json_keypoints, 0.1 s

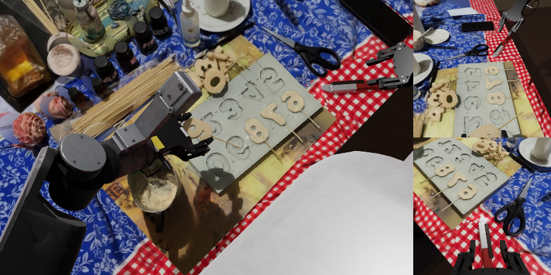R 135 -470 85, 57 49 -66, 66 -75 0, 38. L 294 -102 160, -9 -70 -70, -99 14 -1, 54. Camera 126 40 845, 20 -20 -96, -71 -70 0
{"right": {"points": [66.7, -529.4, 164.6, 115.9, -448.6, 85.4, 153.7, -492.1, 85.5]}, "left": {"points": [305.3, -17.8, 244.8, 257.4, -97.3, 160.1, 331.1, -107.4, 160.6]}}

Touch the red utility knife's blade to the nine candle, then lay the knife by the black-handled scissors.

{"right": {"points": [67.6, -529.4, 165.2, 116.9, -448.3, 86.2, 155.2, -492.5, 86.4]}, "left": {"points": [305.5, -25.1, 242.0, 267.1, -107.2, 157.2, 330.4, -112.7, 157.7]}}
